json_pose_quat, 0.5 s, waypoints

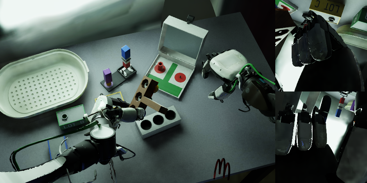R 404 -224 117, 22 67 -71, -97 11 -20, 48, tips 41 109 70, 45 36 76, 24 75 5, 38 73 -10, 51 70 -25. L 405 16 114, 30 -94 -17, 79 34 -51, 37, tips 34 -100 76, 37 -37 79, 22 -73 12, 37 -72 -1, 51 -71 -14. Camera -18 164 1008, 46 -17 -87, -35 -94 0
{"right": {"position": [0.404, -0.224, 0.117], "rotation": [0.339, -0.643, 0.663, 0.180], "gripper": 0.048, "thumb": [0.041, 0.109, 0.070], "index": [0.045, 0.036, 0.076], "middle": [0.024, 0.075, 0.005], "ring": [0.038, 0.073, -0.010], "little": [0.051, 0.070, -0.025]}, "left": {"position": [0.405, 0.016, 0.114], "rotation": [0.401, 0.270, 0.714, -0.507], "gripper": 0.037, "thumb": [0.034, -0.100, 0.076], "index": [0.037, -0.037, 0.079], "middle": [0.022, -0.073, 0.012], "ring": [0.037, -0.072, -0.001], "little": [0.051, -0.071, -0.014]}}

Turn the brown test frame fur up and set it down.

{"right": {"position": [0.414, -0.165, 0.133], "rotation": [0.417, -0.640, 0.613, 0.201], "gripper": 0.041, "thumb": [0.041, 0.108, 0.070]}, "left": {"position": [0.412, 0.023, 0.118], "rotation": [0.420, 0.191, 0.701, -0.543], "gripper": 0.019}}
